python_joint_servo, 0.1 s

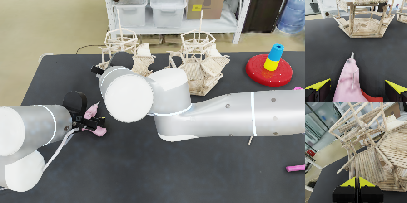R joints 1 -86 25 79 -145 38 129, 731 200 121, 80 29 -52, -4 -84 -53, 3. L joints -8 -51 41 110 38 117 3, 627 265 16, 66 -25 -71, -35 -94 1, 84. Camera 94 41 690, 67 2 -74, 0 -100 -2
right.servo_j([0.017, -1.505, 0.429, 1.385, -2.537, 0.657, 2.255])
right.gripper.move(0.003)
left.servo_j([-0.136, -0.896, 0.711, 1.921, 0.655, 2.048, 0.054])
left.gripper.move(0.084)

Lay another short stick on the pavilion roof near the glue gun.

right.servo_j([0.014, -1.509, 0.426, 1.367, -2.542, 0.670, 2.254])
right.gripper.move(0.000)
left.gripper.move(0.085)
